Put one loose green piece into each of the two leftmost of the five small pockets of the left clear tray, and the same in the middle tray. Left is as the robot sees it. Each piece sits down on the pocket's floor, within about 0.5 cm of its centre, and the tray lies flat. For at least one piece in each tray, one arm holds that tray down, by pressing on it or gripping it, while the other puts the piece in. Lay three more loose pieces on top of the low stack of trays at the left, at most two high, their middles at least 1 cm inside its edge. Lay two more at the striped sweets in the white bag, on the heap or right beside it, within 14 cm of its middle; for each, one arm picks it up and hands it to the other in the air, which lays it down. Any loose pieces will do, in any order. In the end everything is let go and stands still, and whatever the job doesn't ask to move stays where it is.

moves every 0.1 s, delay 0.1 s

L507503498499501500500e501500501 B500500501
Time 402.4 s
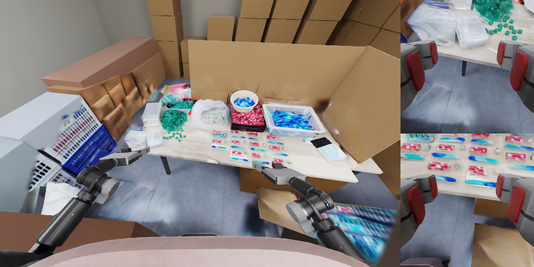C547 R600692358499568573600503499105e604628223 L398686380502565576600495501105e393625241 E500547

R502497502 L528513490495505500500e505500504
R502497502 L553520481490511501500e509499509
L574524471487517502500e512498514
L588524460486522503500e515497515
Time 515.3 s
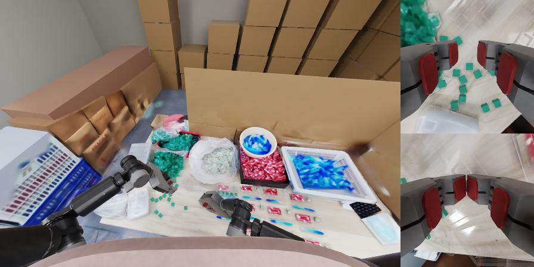C546 R507730318465590528570544444011e583622247 L459715338526595516554499416042e402614269 E500547

L497494491e495506492
L498496493e497504495
L499498497e498502497
L499499499500500500506e499501499
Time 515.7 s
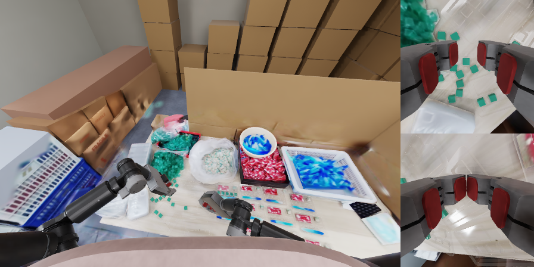C546 R507730318465590528570544444011e583622247 L458713335525595517555500417041e400616266 E500547

hold
hold
hold
hold
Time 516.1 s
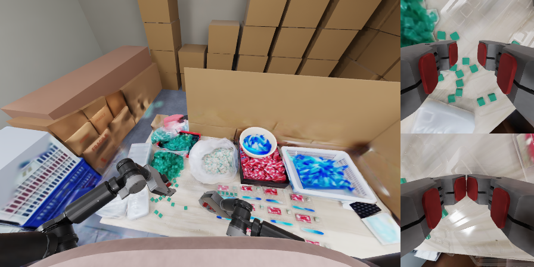C546 R507730318465590528570544444011e583622247 L458712334525595517555500417039e400617266 E500547

L500500500500500500506
hold
hold
hold
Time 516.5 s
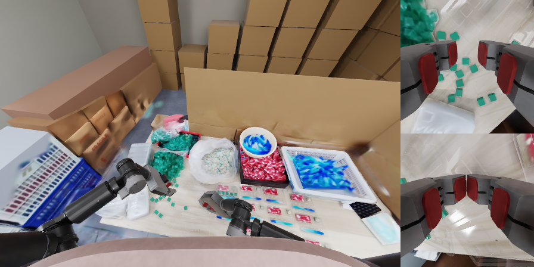C546 R507730318465590528570544444011e583622247 L458712334525595517555500417040e400617266 E500547

L500500500500500500507
hold
hold
hold
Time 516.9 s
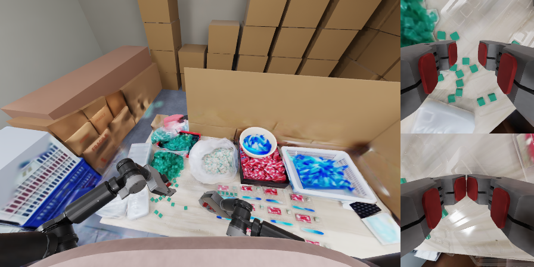C546 R507730318465590528570544444011e583622247 L458712334525595517555500417040e400617266 E500547

L500499500500500500508
hold
hold
hold
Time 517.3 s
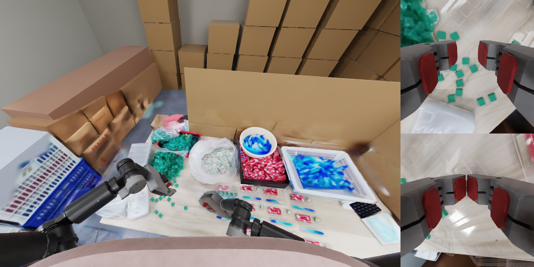C546 R507730318465590528570544444011e583622247 L457712334525595517555500417040e400617266 E500547

L500500500500500500507
hold
hold
hold
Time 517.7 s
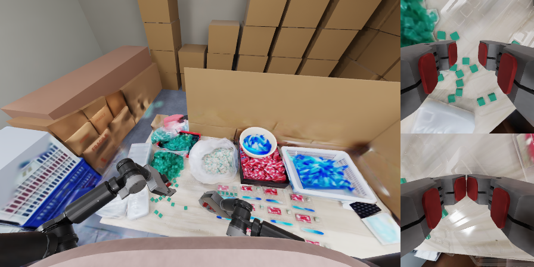C546 R507730318465590528570544444011e583622247 L457712334525595517555500417040e400617266 E500547

L500500500500500500507
hold
hold
hold
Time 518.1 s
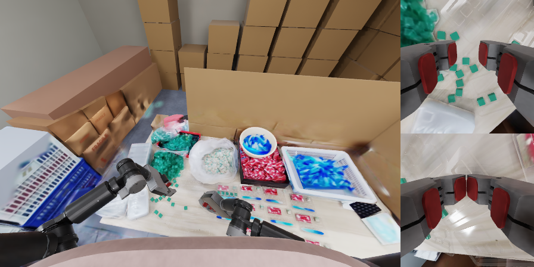C546 R507730318465590528570544444011e583622247 L457712334525595517555500417041e400617266 E500547

L500500500500500500505
L500501500500500500540
L500502500500500500540
L500503500500500500538
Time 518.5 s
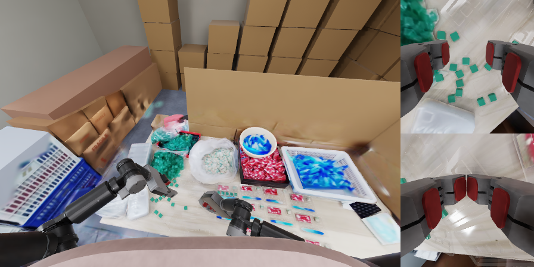C546 R507730318465590528570544444011e583622247 L457713334525595517555500417077e400617266 E500547

L499503500500499500523
L499503499500500500507
L500502500
L500502500
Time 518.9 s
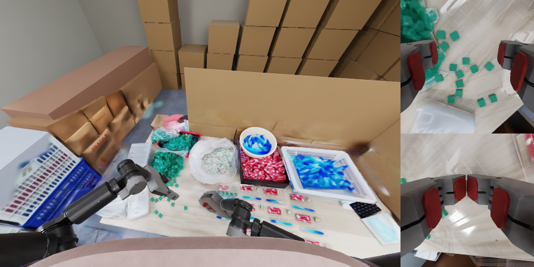C546 R507730318465590528570544444011e583622247 L457714334525595517555501417106e400617266 E500547

L500502500
L500502500
L500502500
L500502500
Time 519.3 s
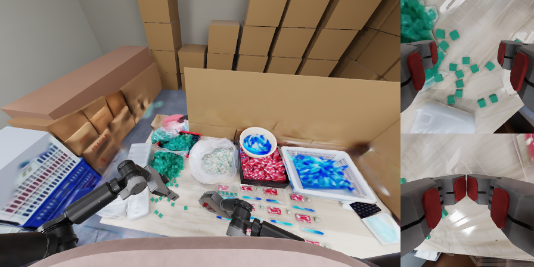C546 R507730318465590528570544444011e583622247 L457715334525595517555501417106e400617266 E500547

hold
L500502500
L500502500
L500502500
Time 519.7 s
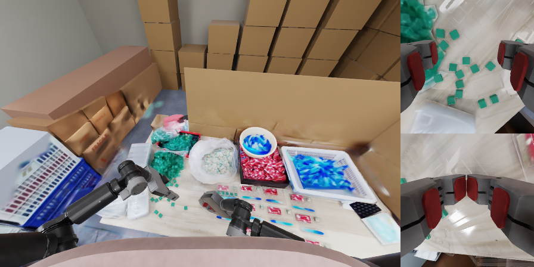C546 R507730318465590528570544444011e583622247 L457716334525595517555501417106e400617266 E500547

L500502500
hold
hold
hold
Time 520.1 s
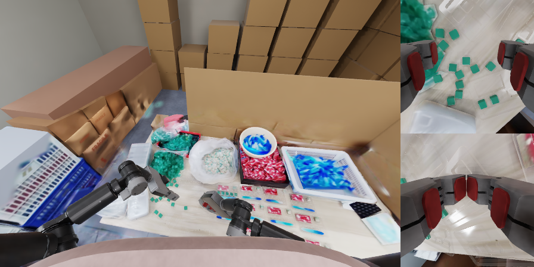C546 R507730318465590528570544444011e583622247 L457716334525595517555501416106e400617266 E500547

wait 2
L500504499500499500460
L499508499500499500460
L499510500500500500478
L499510500500500500485
L499509499500499500519
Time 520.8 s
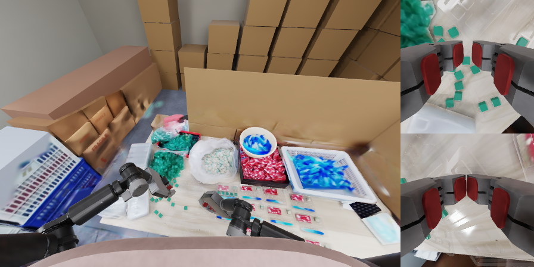C546 R507730318465590528570544444011e583622247 L457720334525595517555501417033e400617265 E500547

L498509499
L499510499500499500505
L499509500500499500506
L499509500
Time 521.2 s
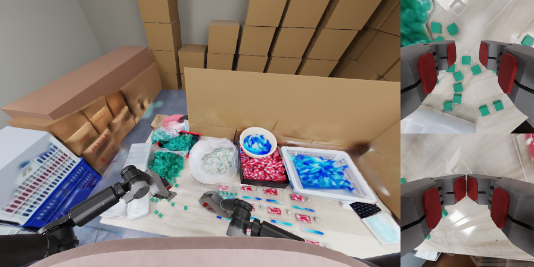C546 R507730318465590528570544444011e583622247 L457724334525595518556501417045e401617265 E500547

L499509500
L499508499
L499507499500500500505
L499507500
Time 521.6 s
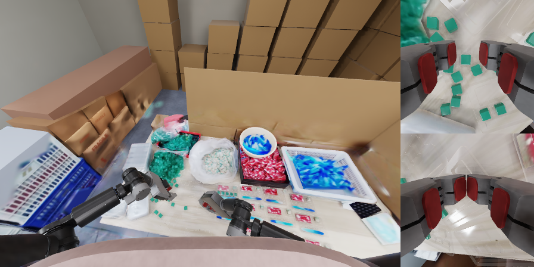C546 R507730318465590528570544444011e583622247 L456728334525595518557500418045e401617264 E500547

L500507500
L500507500
L500507500500500500507
L500505501500500500494
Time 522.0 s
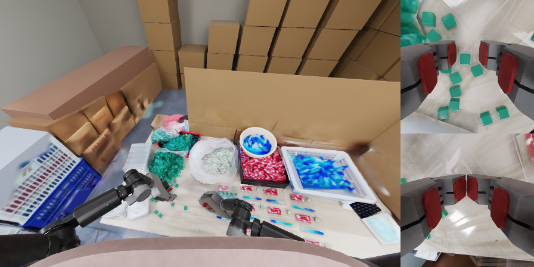C546 R507730318465590528570544444011e583622247 L456731333525595517557500418045e402617265 E500547

L499504500500499500493
L500503500
L500502500
L500500500
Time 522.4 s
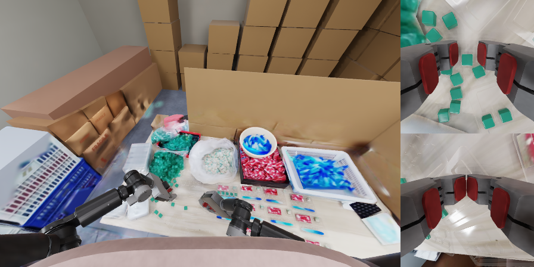C546 R507730318465590528570544444011e583622247 L456732334525595518557501418038e402617265 E500547

L500500500
L501495500500500500505
L499491498
L499489499
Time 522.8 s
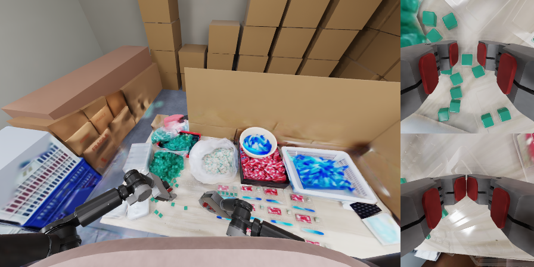C546 R507730318465590528570544443011e583622247 L456731334525595518557501418039e402617265 E500547

L499494499
L500495500
L500494500
L501490501
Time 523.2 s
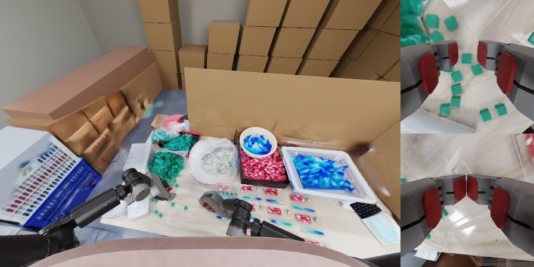C546 R507730318465590528570544443011e583622247 L456728334525595518557500418039e401618264 E500547

L500486500500500500495
L501489501500500500540
L501492501500500500540
L501489501500500500540
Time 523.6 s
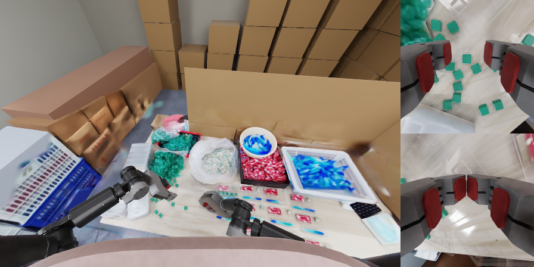C546 R507730318465590528570544443011e583622247 L456724334524595518557501418067e400618264 E500547

L502487501500500500537
L502486501500500500519
L502485501
L502488501
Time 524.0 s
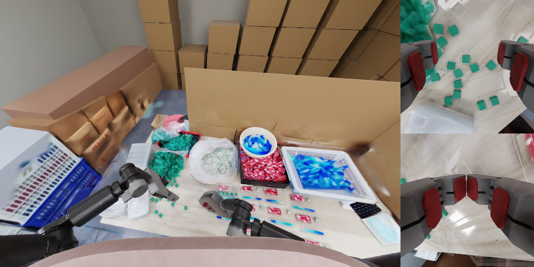C546 R507730318465590528570544443011e583622247 L457718334524595517557500418106e400617264 E500547

L501492501
L501496501
hold
hold
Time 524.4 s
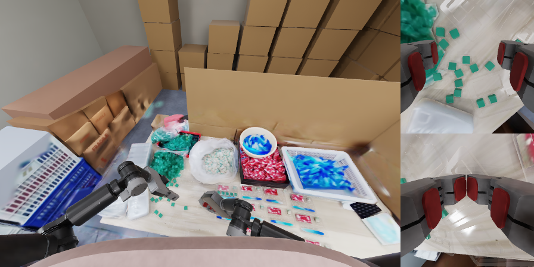C546 R507730318465590528570544443011e583622247 L457715334524595518557501418106e400617265 E500547

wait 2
L500504500500500500460
L499508500500500500460
L499510499500499500477
L499510499500499500484
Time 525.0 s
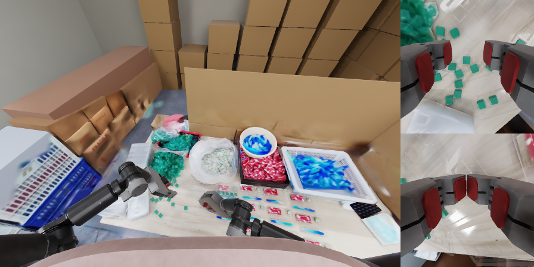C546 R507730318465590528570544443011e583622247 L457717334524595518557501418041e400617265 E500547

L499510499500500500518
L500510500
L499510499500500500505
L499510499
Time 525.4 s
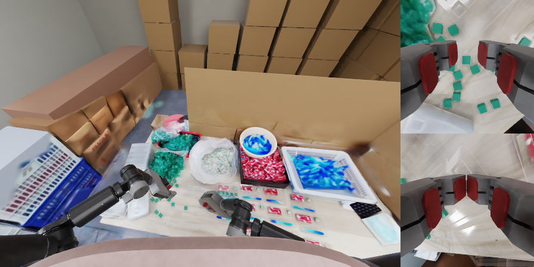C546 R507730318465590528570544443011e583622247 L457722334524595518558501418043e401618264 E500547

L500509499
L500509499
L499508500500499500505
L499508500500499500505
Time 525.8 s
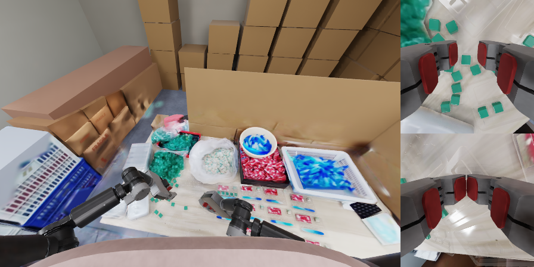C546 R507730318465590528570544443011e583622247 L457726334524595518558501418042e401618264 E500547

L500508500
L500508499
L499507500
L500507500
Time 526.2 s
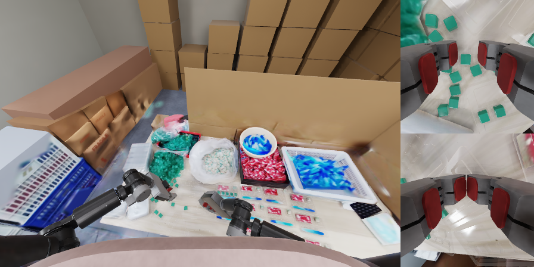C546 R507730318465590528570544443011e583622247 L456729333524595518559500419043e402618264 E500547

L500506500500500500493
L500505500500500500494
L500503500
L500502499
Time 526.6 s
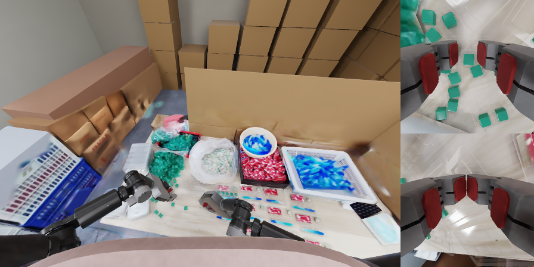C546 R507730318465590528570544443011e583622247 L456732333524595518559500419038e402618264 E500547

L500502500500500500493
hold
hold
L500500500
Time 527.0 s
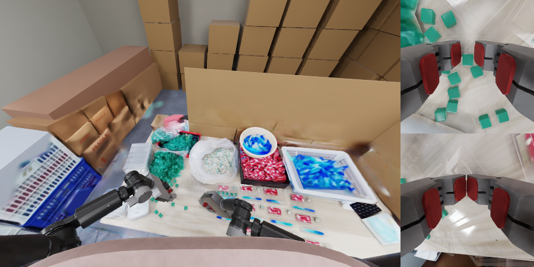C546 R507730318465590528570544443011e583622247 L456732333524595518559500419029e403618264 E500547

L500501500500501500491
L500501500500501500492
hold
hold
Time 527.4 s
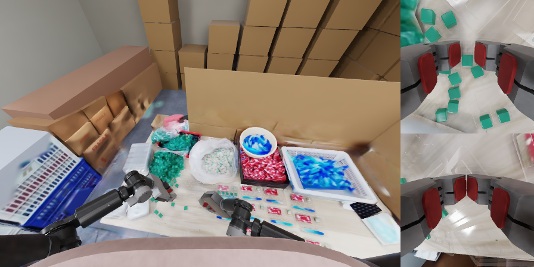C546 R507730318465590528570544443011e583622247 L456732333524595518558501419023e403617264 E500547

hold
hold
L500499500
L500498500
L500492500
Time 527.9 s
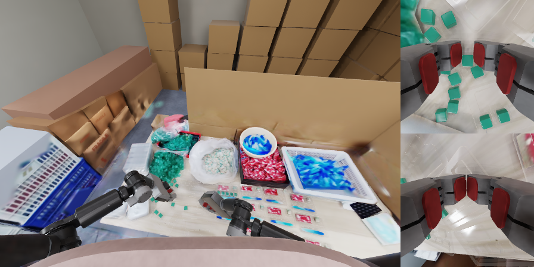C546 R507730318465590528570544443011e583622247 L456732333524595518558500419022e402617264 E500547

L500487500
L503483498500508500500
L506481496500515500500
L506482499500518500500
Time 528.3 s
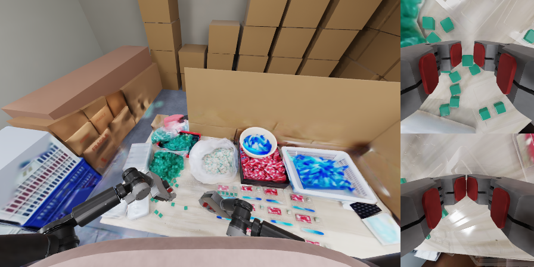C546 R507730318465590528570544443011e583622247 L457727332526595516551500414022e401617265 E500547

L504486498500518500500
L502492500500510500500
L500497501
hold
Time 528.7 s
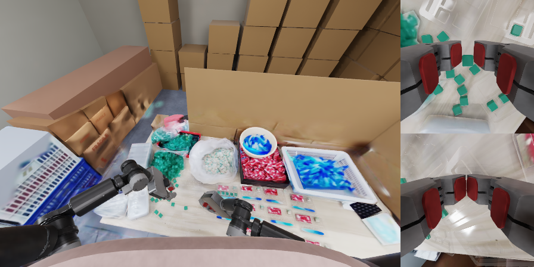C546 R507730318465590528570544443011e583622247 L459722332529595510534500406022e399614271 E500547

hold
hold
L510504494500502500500e507502498
L534512480500507500500e525503496
L559517464499514500500e543501494
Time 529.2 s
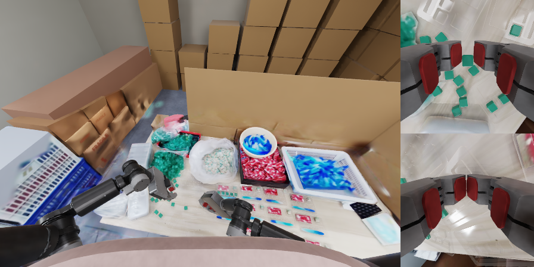C546 R507730318465590528570544443011e583622247 L462723330528595510531500405022e402614270 E500547

L573514455499518500500e553497493
L568507459500517500500e548494493
L547501472501512499500e532494495
L519499488500505499500e512498497
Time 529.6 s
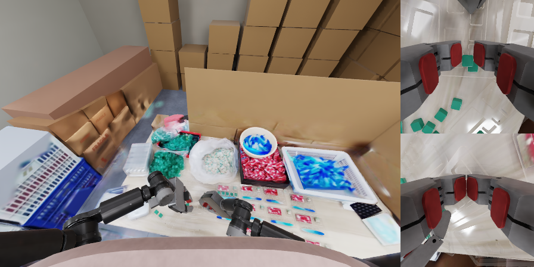C546 R507730318465590528570544443011e583622247 L489728314530595503508500400022e420613268 E500547

L504500497
hold
hold
hold
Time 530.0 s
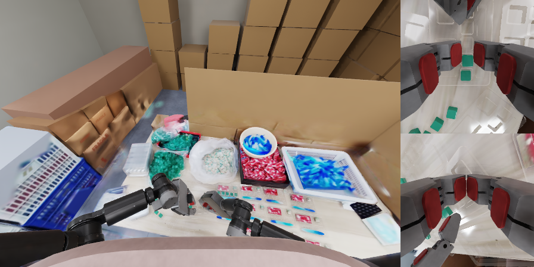C546 R507730318465590528570544443011e583622247 L491729312530595501505500400022e423612267 E500547

hold
L501500501e501500500
L502500502e503498501
L502500502e502498502
Le501499501
hold
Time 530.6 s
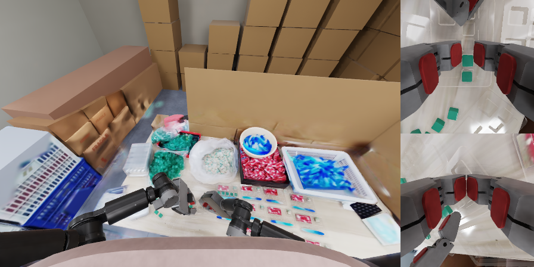C546 R507730318465590528570544443011e583622247 L492729313530595501505500400022e423612268 E500547

hold
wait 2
R500501500 L500502500
L500504500
L500503500
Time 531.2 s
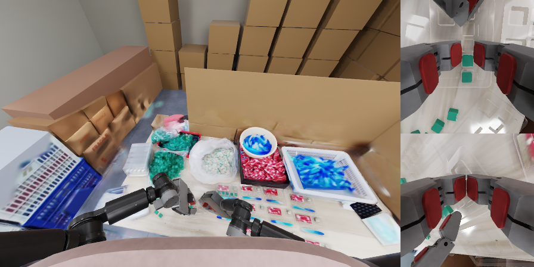C546 R507730318465590528570544444011e583622247 L492729313530595501505500400022e424611268 E500547

L500503500
L500502500501500500509
L500501500500500500509
L501500499500500500509e497498504
